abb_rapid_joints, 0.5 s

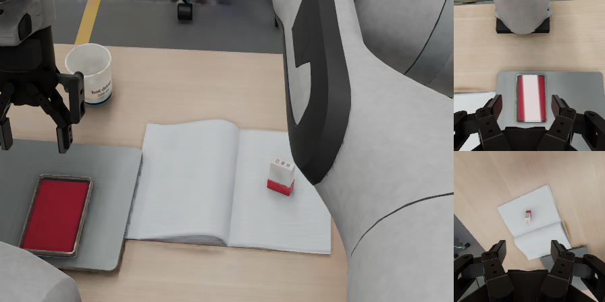R joints -15 -60 34 -163 45 115 58, 305 -102 298, 19 21 -96, -91 41 -9, 59. L joints -15 -21 20 -155 6 111 135, 276 276 191, -41 -4 -91, -1 100 -4, 66. Camera -228 -21 892, 59 6 -81, 10 -99 0
T_ROB_R: MoveAbsJ [-14.6,-60.2,33.7,-163.5,44.8,115.2,58.1], vmax, fine, tool0;
T_ROB_R: g_MoveTo 59.5;
T_ROB_L: MoveAbsJ [-14.8,-20.7,20.5,-154.5,6.4,110.5,134.5], vmax, fine, tool0;
T_ROB_L: g_MoveTo 65.6;

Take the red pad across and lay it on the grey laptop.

Stop;
